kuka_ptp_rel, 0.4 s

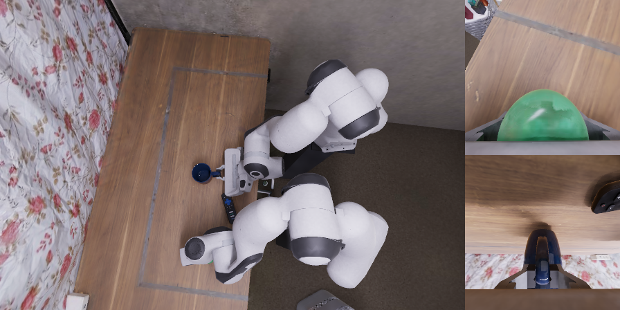R joints 47 22 -12 -137 -144 137 35, 481 8 102, 89 9 -45, -10 99 0, 16. L joints -30 31 36 -133 -21 153 -44, 492 340 51, -9 14 -99, 94 34 -4, 63. Camera 402 221 1252, 2 -25 -97, -100 -9 0

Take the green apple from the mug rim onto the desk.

R: PTP_REL {A1 -0.14, A2 1.46, A3 0.32, A4 0.44, A5 -0.21, A6 -0.77, A7 0.81}
R: GRIP(0.0)
L: PTP_REL {A1 1.06, A2 1.27, A3 -1.44, A4 0.21, A5 -0.81, A6 1.51, A7 0.25}
L: GRIP(58.2)
